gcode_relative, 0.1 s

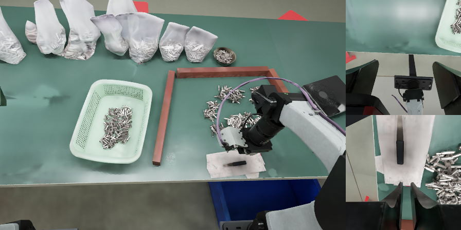R 238 -321 72, -12 16 -98, 99 14 -10, 12. L 271 356 317, 46 2 -89, 1 -100 -1, 87. Camera 2 3 736, 48 -10 -87, -5 -99 9

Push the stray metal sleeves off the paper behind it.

T1 G91 G1 X-2.5 Y3.7 Z-7.9 A-1.3 B-0.1 C0.6 S6.0
